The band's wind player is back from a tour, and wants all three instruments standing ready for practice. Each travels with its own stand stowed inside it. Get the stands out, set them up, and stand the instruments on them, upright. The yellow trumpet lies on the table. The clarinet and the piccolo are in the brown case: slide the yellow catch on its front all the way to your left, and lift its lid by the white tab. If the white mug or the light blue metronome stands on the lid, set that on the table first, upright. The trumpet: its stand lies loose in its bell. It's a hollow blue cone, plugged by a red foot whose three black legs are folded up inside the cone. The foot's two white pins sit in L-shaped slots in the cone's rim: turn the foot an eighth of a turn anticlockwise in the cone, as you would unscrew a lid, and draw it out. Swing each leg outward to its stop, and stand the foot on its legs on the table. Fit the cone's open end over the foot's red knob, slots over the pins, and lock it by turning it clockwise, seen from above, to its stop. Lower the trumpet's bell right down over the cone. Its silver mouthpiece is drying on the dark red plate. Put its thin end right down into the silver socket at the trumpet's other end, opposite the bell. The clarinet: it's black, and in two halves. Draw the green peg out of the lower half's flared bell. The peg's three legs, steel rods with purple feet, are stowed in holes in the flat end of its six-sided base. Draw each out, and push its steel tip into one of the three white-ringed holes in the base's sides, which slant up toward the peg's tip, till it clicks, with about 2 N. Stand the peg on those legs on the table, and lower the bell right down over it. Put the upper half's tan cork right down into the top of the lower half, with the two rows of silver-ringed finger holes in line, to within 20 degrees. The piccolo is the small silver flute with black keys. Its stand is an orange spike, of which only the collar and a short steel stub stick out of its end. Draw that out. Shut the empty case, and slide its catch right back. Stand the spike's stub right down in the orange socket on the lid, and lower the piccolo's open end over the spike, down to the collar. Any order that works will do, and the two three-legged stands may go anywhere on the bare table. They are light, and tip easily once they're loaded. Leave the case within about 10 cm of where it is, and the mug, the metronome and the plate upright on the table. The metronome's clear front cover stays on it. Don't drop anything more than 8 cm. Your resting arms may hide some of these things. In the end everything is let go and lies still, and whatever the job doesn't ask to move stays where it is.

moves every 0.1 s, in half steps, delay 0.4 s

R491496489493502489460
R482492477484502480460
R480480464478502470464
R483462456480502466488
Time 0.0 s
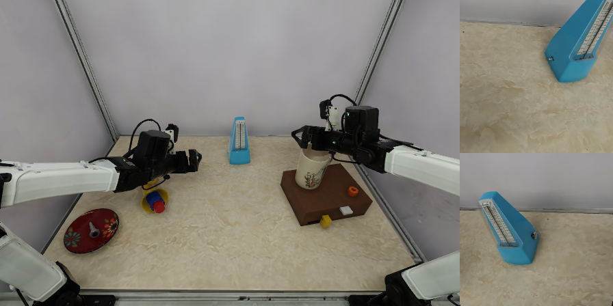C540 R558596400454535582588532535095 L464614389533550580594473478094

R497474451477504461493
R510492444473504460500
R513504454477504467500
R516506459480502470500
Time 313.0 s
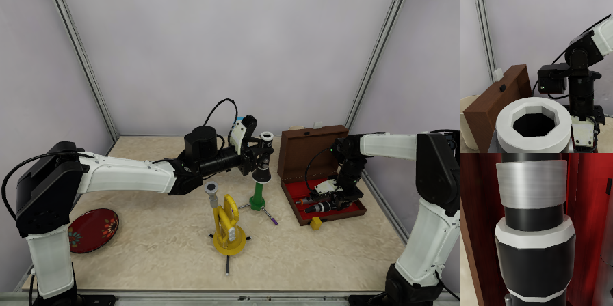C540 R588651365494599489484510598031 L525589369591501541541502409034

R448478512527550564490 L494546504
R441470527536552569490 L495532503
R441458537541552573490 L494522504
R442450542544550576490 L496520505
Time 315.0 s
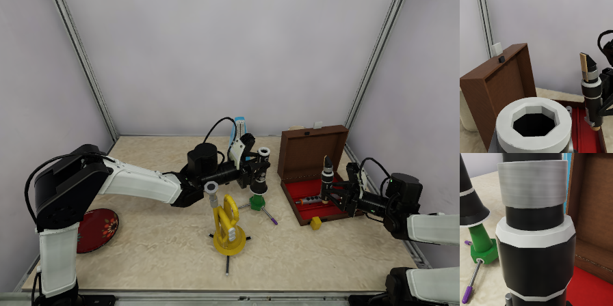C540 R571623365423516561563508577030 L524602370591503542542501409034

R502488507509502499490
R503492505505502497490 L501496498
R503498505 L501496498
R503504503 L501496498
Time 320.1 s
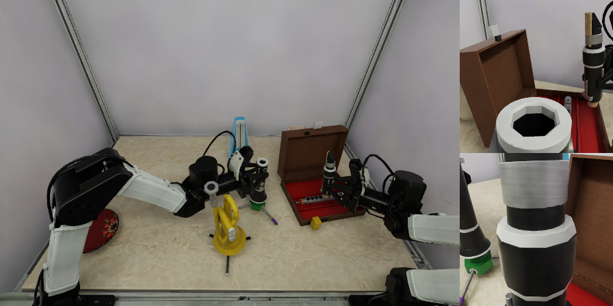C540 R571619367423512563564502577030 L524613369591502542542500409034

L502532501
L502528501
L502526501
L502528501
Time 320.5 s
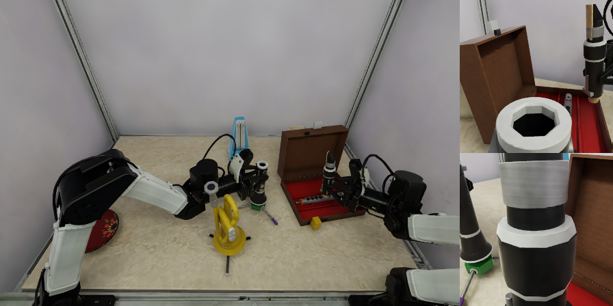C540 R571619367423512563564502577030 L525615370591503542542499409034

L502526501
L502518501
L500506500
L500506500
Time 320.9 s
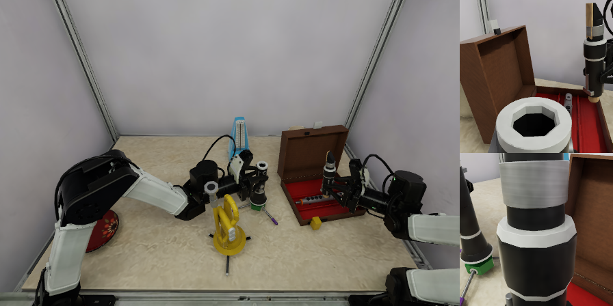C540 R571619367423512563564502577030 L525616370591502542542500409034

L500504500
L500504500
L500504500
L500504500
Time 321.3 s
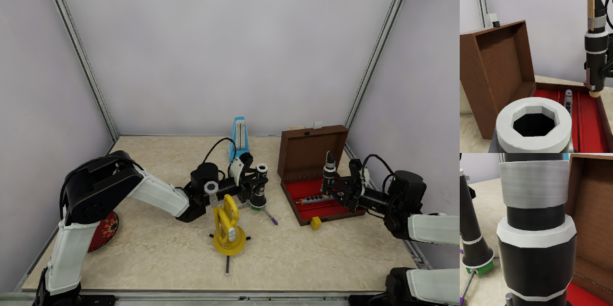C540 R571619367423512563564502577030 L525618370591502542542499409034

L500504500
L500504500
L500504500
L500504500
L500504500
L500504500
L500504500
L500504500
hold
L500504500
hold
L500504500
R472476508504502501490
R446452516508506501490
R420422524511512504490
R416400531515522505490
R424396538513532511490
R431404542509540511490
R437412542504544512490
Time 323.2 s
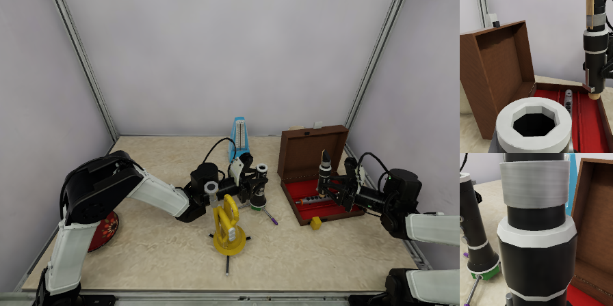C540 R563615367421511560561500580030 L525618370591502542542499409034

R440410541504548512490
R437412536502550513490
R434420535500550513490
R438444528496548511490
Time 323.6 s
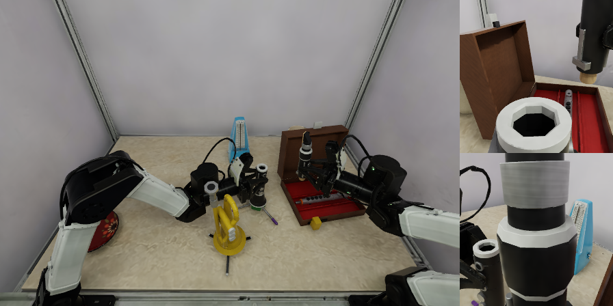C540 R547600368422502563562495578030 L525618370591502542542499409034

R449462525494546511490
R473478523493542508490
R482490517493536508490
R487494515495532509490
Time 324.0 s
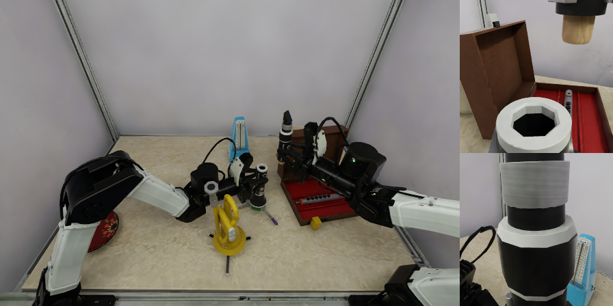C540 R528584369430495572572496570030 L525618370591502542542499409034

R494494511497526508490
R501504509499520508490
R514504509501516509490
R516502508503514509490
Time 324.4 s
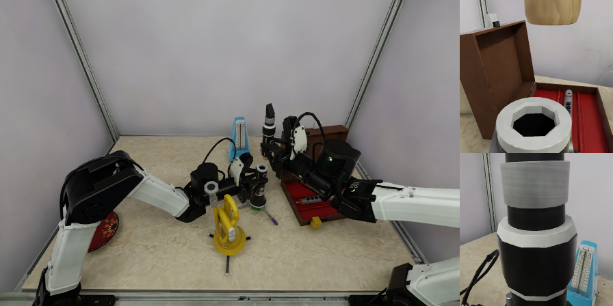C540 R520583371439496579579499561030 L525618370591502542542499409034

R513506504503512509490
R514514503502510507490
R513524500500508506490
R513528498501508504490
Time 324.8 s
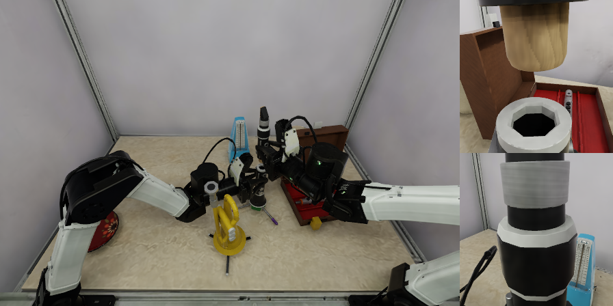C540 R519585372443497582582500557030 L525618370591502542542499409034

R513528500501508504490
R513522500501508504490
R513514498501508504490
R516508497501508504490
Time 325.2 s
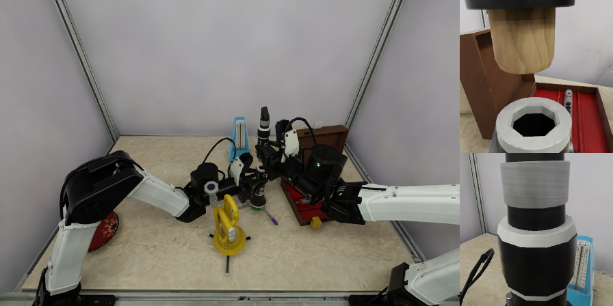C540 R519586372444496583583500556030 L525618370591502542542499409034

R516506497501508504490
R514508496501508504490
R514510496501508503490
R511508497499506502490
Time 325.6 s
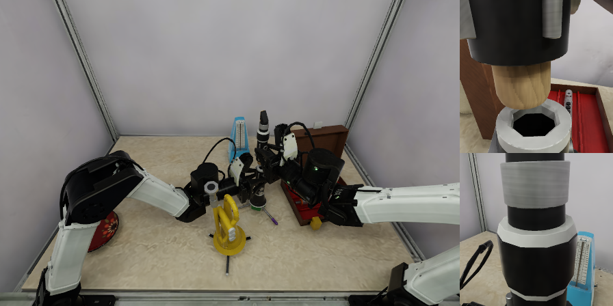C540 R519588372444495583583501556030 L525618370591502542542499409034

R508502501
R506496502
R504496499
hold
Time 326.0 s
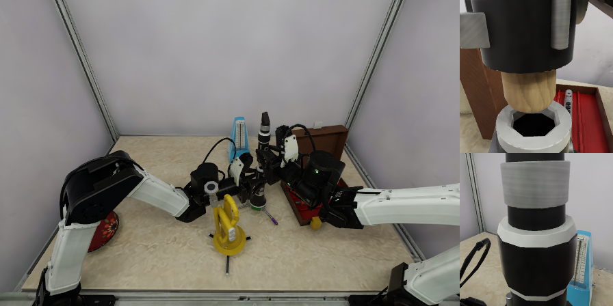C540 R520590372446495584584501554030 L525618370591502542542499409034

hold
hold
hold
hold
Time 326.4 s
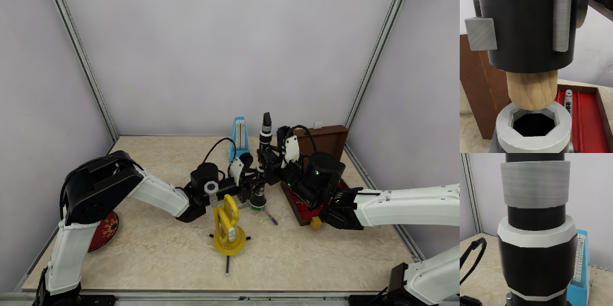C540 R520590372447495585585502553030 L525618370591502542542499409034

R502494501502508501490
R502492501501518503490
R502492501501518503490
R501492503503514503490
R501494509502510501490
R501496509502506501490
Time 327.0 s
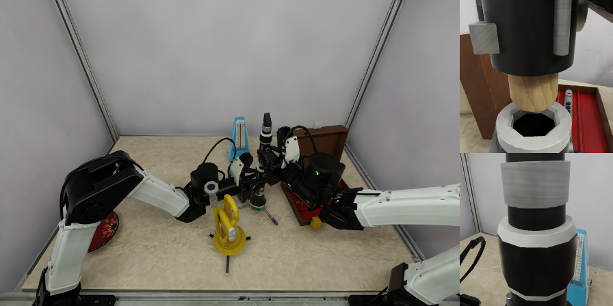C540 R521590372449495586586502551030 L525618370591502542542499409034

R496500507
R494500506
R494500506
R494498504
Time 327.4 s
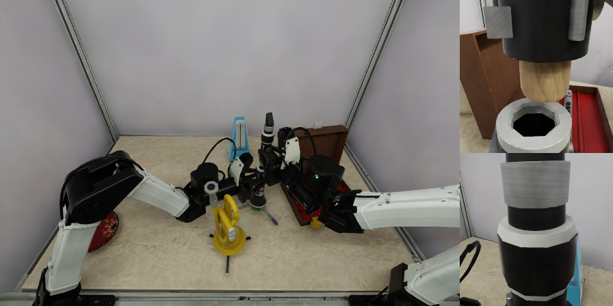C540 R522589372453494588588503547030 L525618370591502542542499409034

R495492503
R497488501
R497490501
R497496501
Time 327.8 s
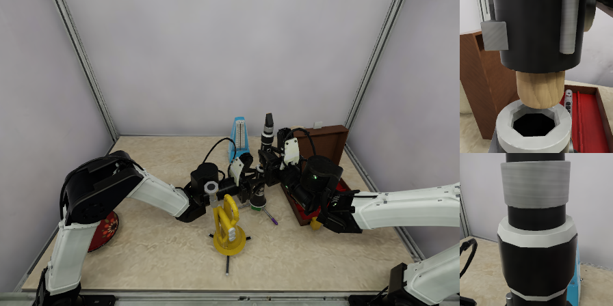C540 R521590372454495589589502546030 L525618370591502542542499409034

hold
hold
hold
hold
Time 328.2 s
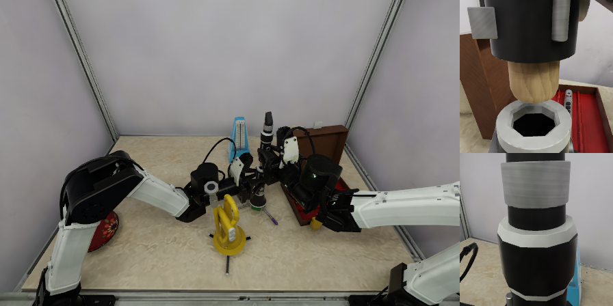C540 R521589372454493588589503546030 L525618370591502542542499409034

R500506500
R498512499
R498514499
R501512498
R503510497
R503508497
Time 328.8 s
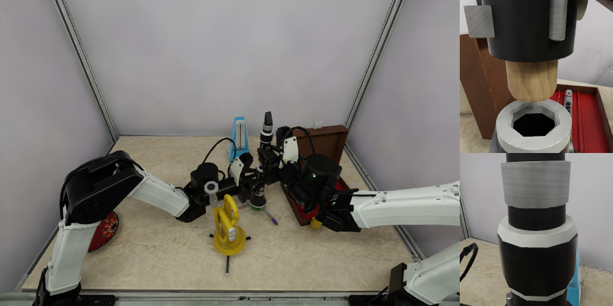C540 R521589373454493588589502546030 L525618370591502542542499409034

R503510497
R503516497
R503522497
R503528497
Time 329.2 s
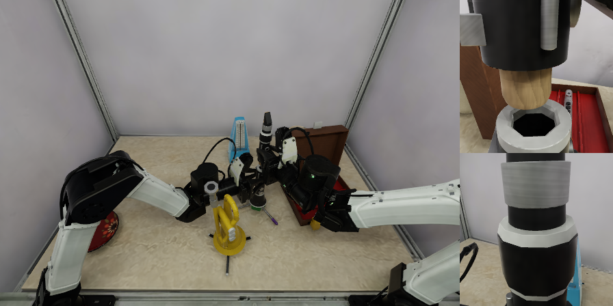C540 R520589373454493588589502546030 L525618370591502542542499409034

R503536497
R503540497496500494490
R503536497496500494490
R504534499
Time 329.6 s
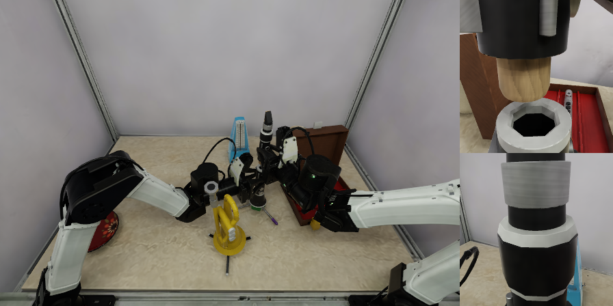C540 R520588373454491588589503546030 L525618370591502542542499409034

R506536500
R508538503
R508540501
R506542502
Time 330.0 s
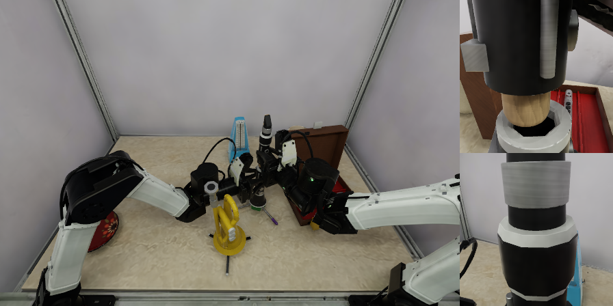C540 R520591373454492588589503546030 L525618370591502542542499409034

R506544500496502494490
R506544502494502492490
R506544500492502491490
R506544500493500489490
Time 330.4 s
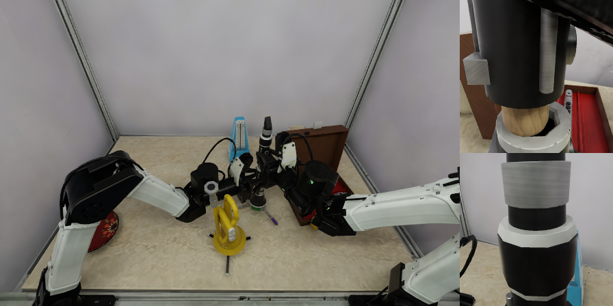C540 R520592373454490588589504546030 L525618370591502542542499409034

R506544500491500489490
R506544500491500489490
R504544501491500489490
R502544501491500489490
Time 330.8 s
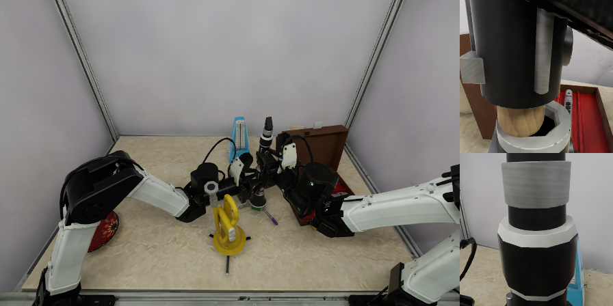C540 R521592373455488588589505546030 L525618370591502542542499409034

R500500500500500500490
R500500500
hold
hold
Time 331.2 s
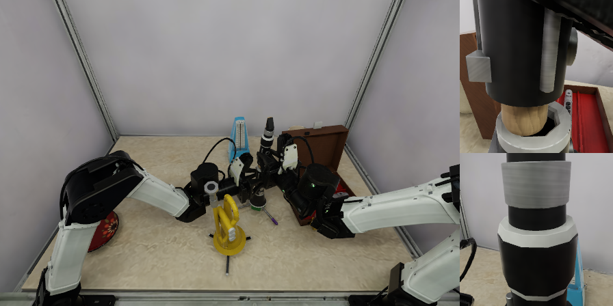C540 R521592372455487588589505546030 L525618370591503542542499409034

R499496502
R499490502497500497490
R499490502492500491490
R497488501488500485490
R497488503488500485490
R497474503494500494490
R501456503
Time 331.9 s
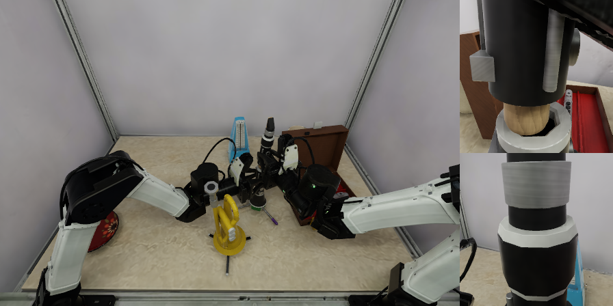C540 R521592372455487588589505546030 L525618370591503542542499409034

R502456501504502508490
R502456501505502510490
R502456501505502510490
R504458501505502510490
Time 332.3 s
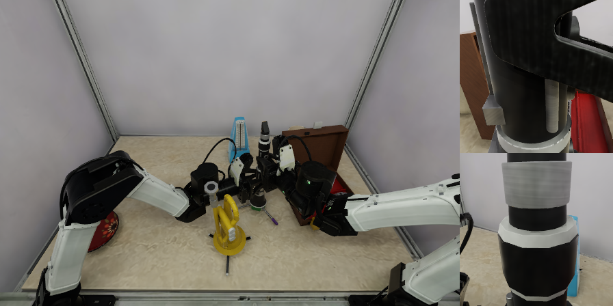C540 R520596373454499589589499546030 L525618369591503541541500409034

R504458501507502511490
R504458499506502513490
R504460501509502511490
R504460501509502511490
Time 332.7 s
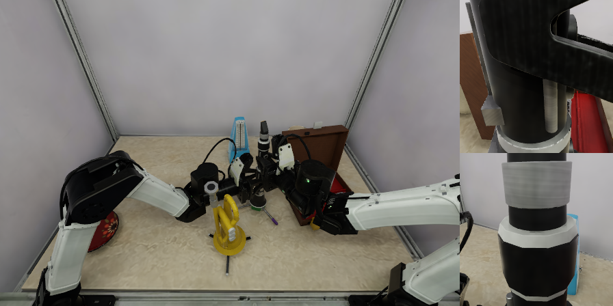C540 R520596373454500589589498546030 L525618369591503541541500409034

R504460501509502511490
R502460501509502511490
R502468501509502511490
R504476501509502511490
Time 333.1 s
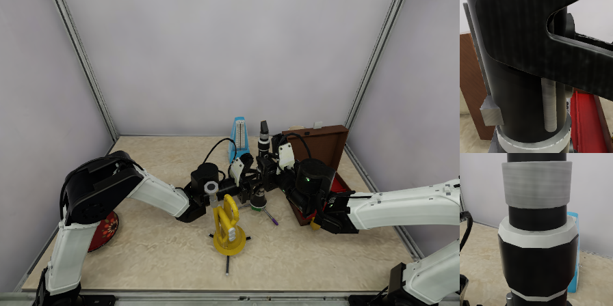C540 R520596373454501589589499546030 L525618369591503541541500409034

R503484499509500511490
R501490496509500511490
R499492496509500511490
R501498496509500509490
R499526496
R495548496498496493490
R491568495494496487490
R489584494491494484490
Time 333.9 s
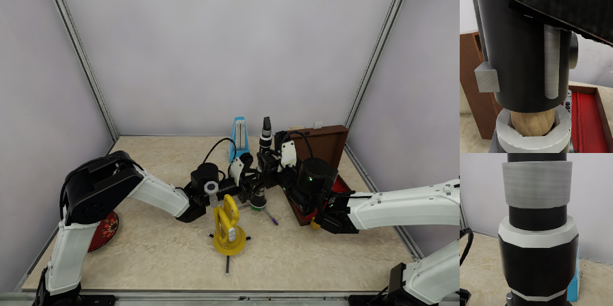C540 R521590373456492589589504545030 L525618369591502542542499409034

R489596494488494479490
R487602496487494477490
R485602495485494476490
R484598497485494476490
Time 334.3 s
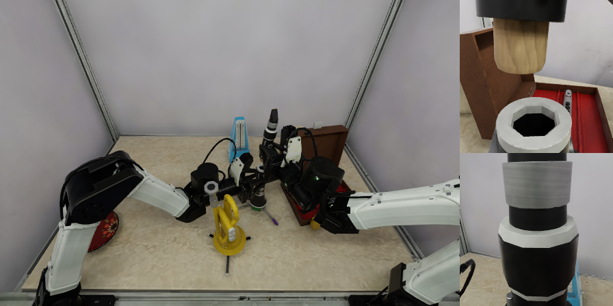C540 R523585373457485589589508544030 L525618369591503542542499409034

R485598495485494476490
R485598495485492476490
R485590495487492477490
R487558496491494484490
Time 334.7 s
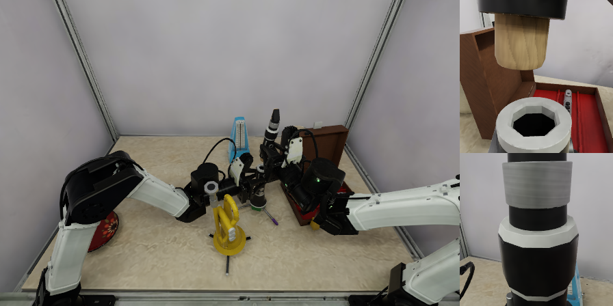C540 R523586373458484589590508544030 L525618369591503542542499409034

R489548496491494484490
R489546496491494484490
R491546497490496486490
R492544497490496486490
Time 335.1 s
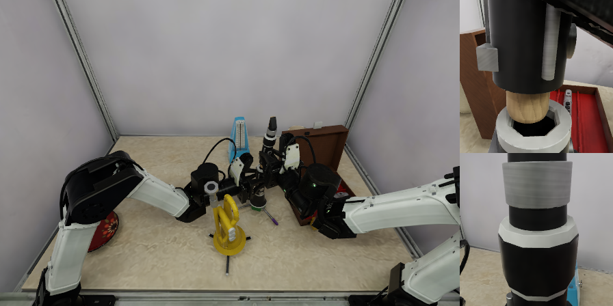C540 R523592373457488590590506544030 L525618369591503542542499409034

R494542500490498486490
R496534501491498489490
R499510502
R499510502
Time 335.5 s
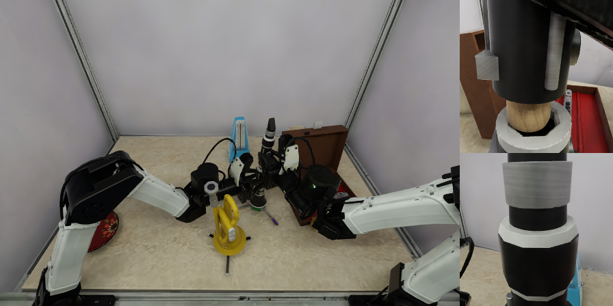C540 R522593372456488589589505545030 L525618370591503542542499409034

R499510502 L500500500500500500518
R499512502 L500500500500500500518
R499510502 L500494500501500498514
R499512502495500496490 L501464503508498488500
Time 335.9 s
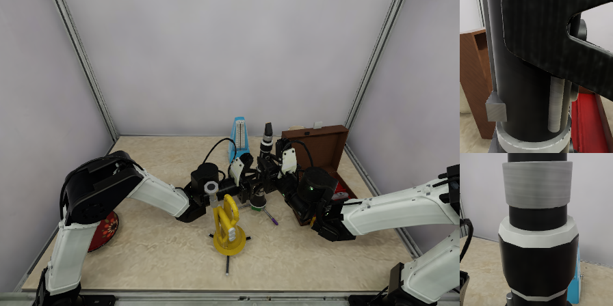C540 R521596372455491589589502546030 L525618369591503542542499409034

R499512502495500496490 L501446503512498483500
R499512502495500496490 L501444503513498481500
R499512502495500496490 L479444493512500483500
R499512502495500496490 L455448483512500483500
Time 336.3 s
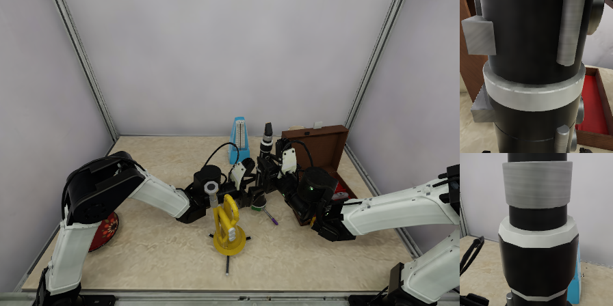C540 R521596372455491589589502546030 L525625369590513541542497409051

R499512502495500496490 L434456472509500486500
R499512502495500496490 L425442471511500485500
R499506502497500497514 L434416478512502483485
R499502502500500500513 L444408479514506484485
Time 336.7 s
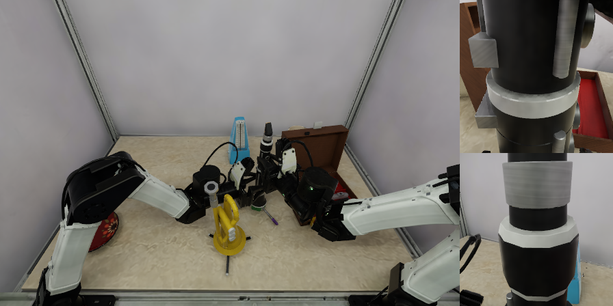C540 R521596372455491589589502546030 L524625369591510541542498409051

R499502502500500500510 L473388487510518489489
R504474501506502508500 L494378492506526496500
R518454478509504516500 L510360482500536506500
R531448458511504516500 L521344469496542513500
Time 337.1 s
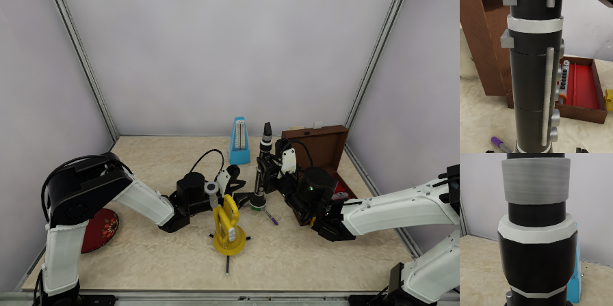C540 R521598372454494589589501546037 L513626364590512542542497409042

R542446436513504519500 L530344442493540521500
R550432432513506523500 L535360421489536526500
R558436452509514528500 L550392413484522535500
R566452472501522528500 L568418411482512540500
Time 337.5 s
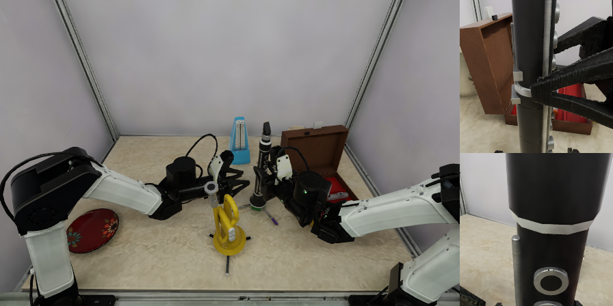C540 R521607369452502588587496548042 L511607363594511531532497405036

R579486516485534533500 L585436427487496540500
R587514548470542539500 L594448453491480539500
R598536573458552545500 L594484479494468538500
R607552584451558547500 L587508491494462536500
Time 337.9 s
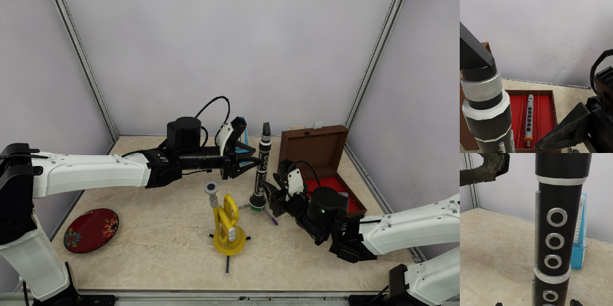C540 R526606358450502586586497550042 L520583353597520517518496402036

R604558579446562549500 L559518499494464530500
R597556577445566551500 L539506503497468520500
R585544573444568553500 L511498510498476512500
R579538566444568553500 L498490512501484504500
